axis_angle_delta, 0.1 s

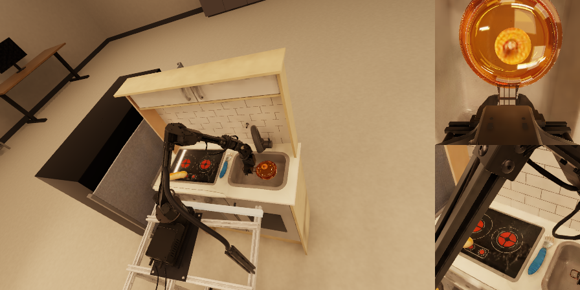R 277 -190 62, 0 0 -100, -100 -3 0, 21. Camera -208 -498 837, 56 45 -70, 27 -89 -36

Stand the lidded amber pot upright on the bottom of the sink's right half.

position: -0.1 -0.1 -1.9; rotation: 0.38 -0.03 -0.93 0.8; gripper: 0.0
